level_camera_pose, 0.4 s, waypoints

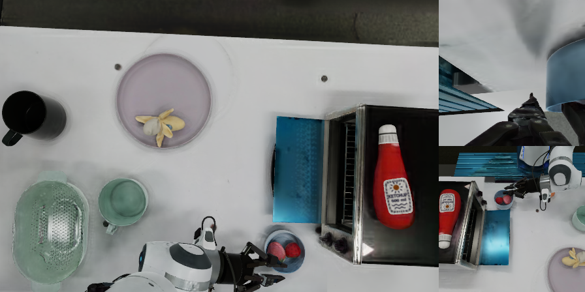R 206 1000 -286, 87 45 -18, 22 -5 97, 24. Camera 1054, 4 100 5, 100 -4 0
R552750179587545482522495597024

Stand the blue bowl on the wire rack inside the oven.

R552751179588545482522495597000
